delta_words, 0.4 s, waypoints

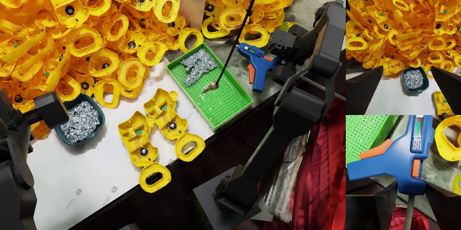R 305 778 420, -29 95 9, 40 4 91, 40. L -310 556 201, -33 64 70, 90 0 43, 86. Camera 852, 0 95 32, 100 0 0

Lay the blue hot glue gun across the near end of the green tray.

R left 56 up 4 near 27 ccw 26 close 14 L right 0
